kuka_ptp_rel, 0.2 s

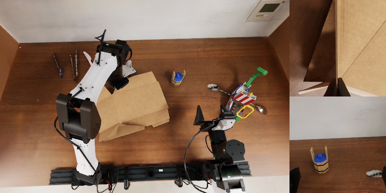R joints 3 1 2 -5 3 1, 243 -243 193, 100 0 -7, 0 -100 -2, 93. L joints -18 122 110 -82 -7 31, 387 152 118, -5 13 -99, -75 -65 -4, 2. Camera 67 31 793, 36 -2 -93, -3 -100 0

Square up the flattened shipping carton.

L: PTP_REL {A1 -1.80, A2 0.73, A3 1.08, A4 0.36, A5 -0.41, A6 6.40}
L: GRIP(0.0)
